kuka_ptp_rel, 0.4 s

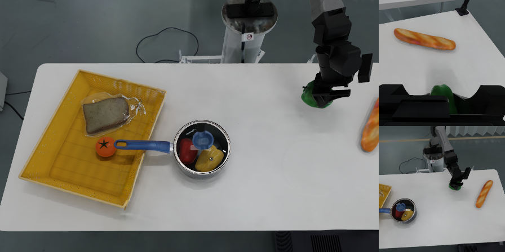R joints 13 122 103 -40 -21 -44, 487 145 79, 38 45 -81, 86 -50 13, 59. Camera 904 -319 853, -40 3 -91, 6 100 0

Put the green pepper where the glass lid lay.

PTP_REL {A1 -3.21, A2 15.20, A3 19.37, A4 8.33, A5 9.45, A6 17.74}
GRIP(18.4)
